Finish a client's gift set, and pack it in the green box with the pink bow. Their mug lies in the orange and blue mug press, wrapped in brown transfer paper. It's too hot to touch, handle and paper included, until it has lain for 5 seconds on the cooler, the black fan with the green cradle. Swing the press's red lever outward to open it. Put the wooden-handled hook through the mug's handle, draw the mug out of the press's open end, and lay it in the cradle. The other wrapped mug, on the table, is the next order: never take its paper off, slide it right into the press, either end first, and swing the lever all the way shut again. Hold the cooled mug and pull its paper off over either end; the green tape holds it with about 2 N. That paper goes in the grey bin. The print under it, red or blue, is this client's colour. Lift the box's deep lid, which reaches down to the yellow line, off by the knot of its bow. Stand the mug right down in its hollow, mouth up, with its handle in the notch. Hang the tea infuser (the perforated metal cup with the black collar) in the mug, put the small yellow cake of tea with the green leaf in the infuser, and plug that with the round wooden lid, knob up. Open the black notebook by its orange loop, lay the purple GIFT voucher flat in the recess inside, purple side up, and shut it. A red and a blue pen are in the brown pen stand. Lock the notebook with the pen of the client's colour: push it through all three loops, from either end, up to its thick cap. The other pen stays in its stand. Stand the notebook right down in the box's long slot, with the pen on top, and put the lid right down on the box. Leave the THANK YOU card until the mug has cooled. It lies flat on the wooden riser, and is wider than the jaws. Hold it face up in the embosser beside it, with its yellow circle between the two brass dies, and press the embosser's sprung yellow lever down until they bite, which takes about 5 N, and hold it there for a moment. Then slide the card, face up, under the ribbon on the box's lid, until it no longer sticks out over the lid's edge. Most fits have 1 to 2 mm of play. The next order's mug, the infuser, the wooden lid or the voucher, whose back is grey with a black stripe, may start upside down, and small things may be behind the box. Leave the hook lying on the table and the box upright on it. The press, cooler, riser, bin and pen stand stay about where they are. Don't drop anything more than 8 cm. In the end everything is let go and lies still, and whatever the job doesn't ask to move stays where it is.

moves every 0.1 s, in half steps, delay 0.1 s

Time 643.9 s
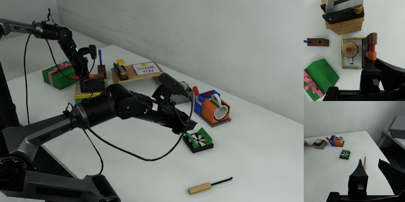C532 R523617414569557544554499416049 L429653534529594515520509402017

L503492503
L501496501
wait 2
L500502500499498499490
L501508499497498497490
L501512499
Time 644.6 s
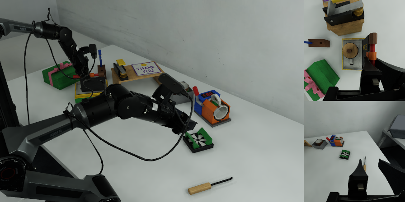C532 R523617414569557544554499416049 L429652534531594515521509403017

L500518500
L496522499
L494524497
L494526497
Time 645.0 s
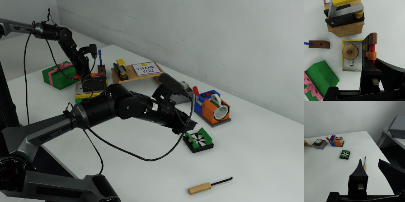C532 R523617414569557544554499416049 L430652534533593516521509403017

L493526496
L494522497
L493518496
L494516497
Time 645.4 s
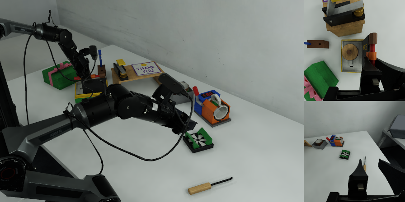C532 R523617414569557544554499416049 L430654534533593516521509403017

L493516496
L493514496
L493514496
L494512497
L497508497
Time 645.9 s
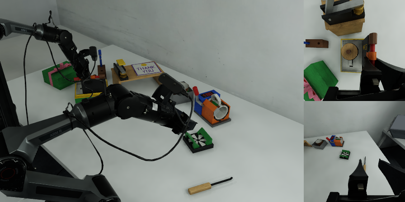C532 R523617414569557544554499416049 L430655534532593515521508403017

L499504499
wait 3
L500504500
L500508500
L500510500
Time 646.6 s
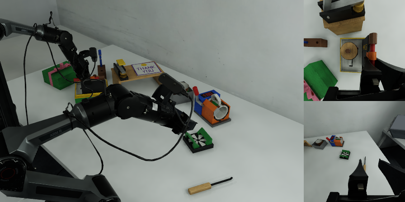C532 R523617414569557544554499416049 L430656534532594515521508403017

L500512500
L503512500
L503512500
L501508501
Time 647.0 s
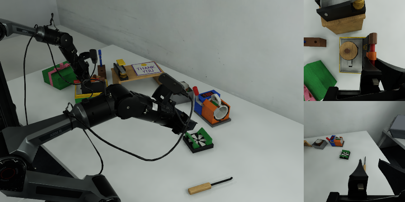C532 R523617414569557544554499416049 L429658534531594515522508403017

L500502500
hold
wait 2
L500502500497500497490
L501504501
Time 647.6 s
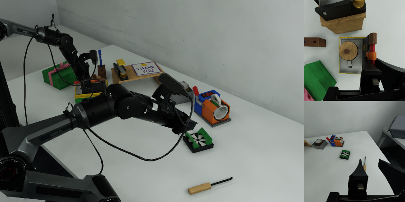C532 R523617414569557544554499416049 L429659534532594514521508403017

L500506503494500497490
L500508503494500497490
L500508503493500499490
L500508503493500499490
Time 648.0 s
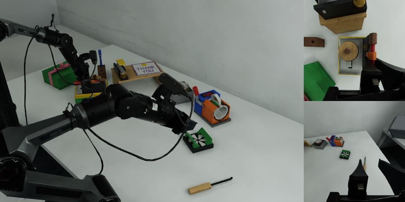C532 R523617414569557544554499416049 L429660534533594512522505402017

L501510501493500499490
L501510501493502499490
L501510501
L501512501
